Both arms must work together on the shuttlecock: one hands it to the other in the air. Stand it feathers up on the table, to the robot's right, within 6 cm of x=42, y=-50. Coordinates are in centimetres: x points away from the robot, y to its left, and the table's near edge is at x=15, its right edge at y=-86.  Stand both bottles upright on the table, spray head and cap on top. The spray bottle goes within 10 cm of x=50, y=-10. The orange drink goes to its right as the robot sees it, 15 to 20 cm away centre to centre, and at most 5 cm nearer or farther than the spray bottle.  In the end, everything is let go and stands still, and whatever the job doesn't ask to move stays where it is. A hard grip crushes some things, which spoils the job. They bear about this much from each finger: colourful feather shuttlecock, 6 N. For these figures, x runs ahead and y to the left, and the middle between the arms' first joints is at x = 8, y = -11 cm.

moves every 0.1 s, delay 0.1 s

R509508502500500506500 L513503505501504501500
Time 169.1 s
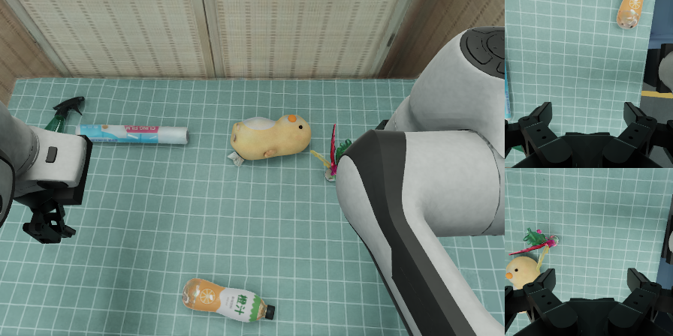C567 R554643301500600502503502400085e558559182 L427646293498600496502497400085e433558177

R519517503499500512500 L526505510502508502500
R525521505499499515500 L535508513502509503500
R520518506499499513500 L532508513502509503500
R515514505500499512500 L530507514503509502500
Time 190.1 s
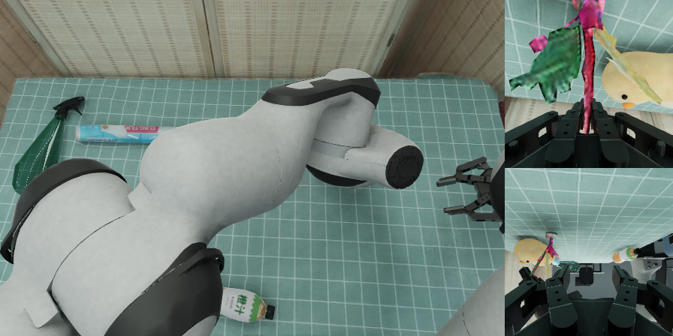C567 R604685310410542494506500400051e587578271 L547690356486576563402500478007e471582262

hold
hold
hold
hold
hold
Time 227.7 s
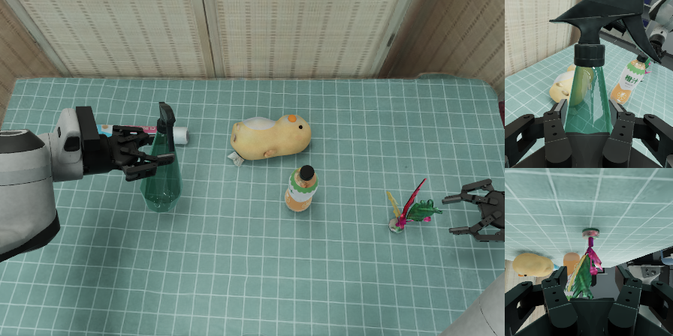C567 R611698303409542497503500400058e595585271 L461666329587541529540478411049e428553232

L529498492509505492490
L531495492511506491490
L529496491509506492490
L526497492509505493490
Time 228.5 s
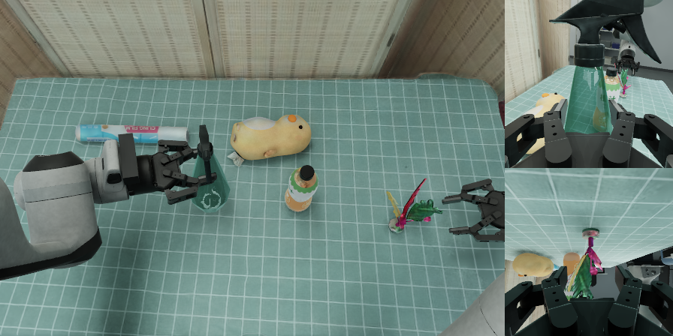C567 R611698303409542497503500400058e595585271 L481667321595520524526493404049e431556240

L509496498503502496490
L509494499504502496490
L510494499504502496490
L509495500503502497490
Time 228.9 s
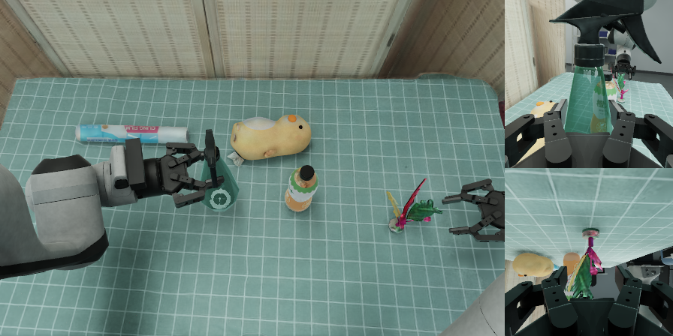C567 R611698303409542497503500400058e595585271 L485667320596515522523497403049e432557242

L508494500503502497490
L508495500503502497490
L508495499503501497490
L506495500502501498490
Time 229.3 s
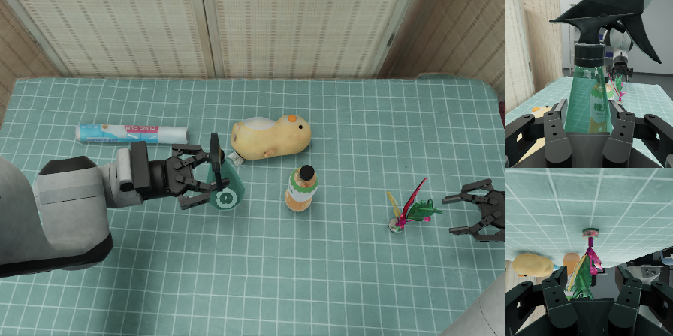C567 R611698303409542497503500400058e595585271 L488667319597512521521499402048e432557244

L504495501
L502494502
L501495502
L501495502
L501495502
L501496501
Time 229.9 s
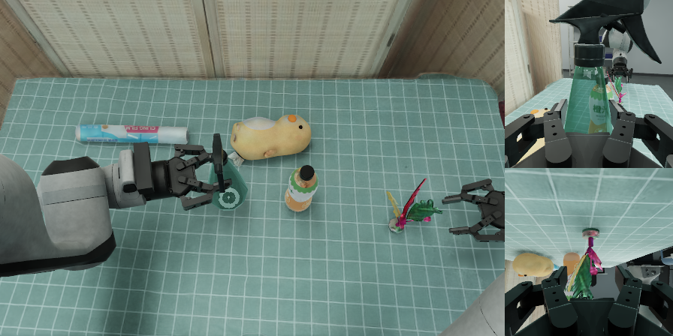C567 R611698303409542497503500400058e595585271 L489667319597511520520500402048e433557244

L501498500
hold
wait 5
L500506500
L501512500
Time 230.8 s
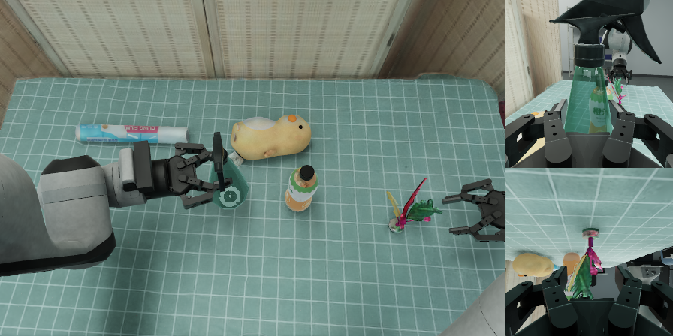C567 R611698303409542497503500400058e595585271 L489666319597511520520500402048e433557244

L501515501
L501509502
L500505502
L500505501
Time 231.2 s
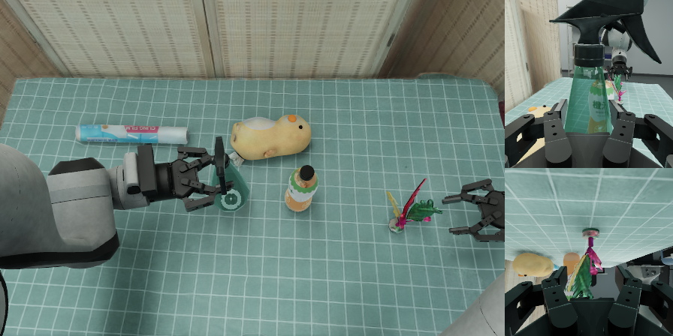C567 R611698303409542497503500400058e595585271 L489671319597511520520500402048e434559249

L500508501
L501507501
L500506501
L500506501
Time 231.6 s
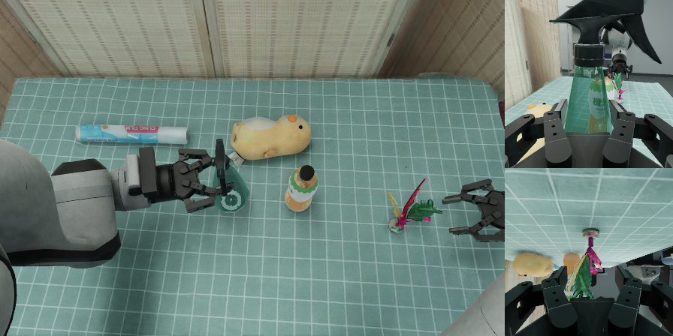C567 R611698303409542497503500400058e595585271 L490673319597511520520500402048e434560250

L500506501
L500503501
hold
L500501501500500500537
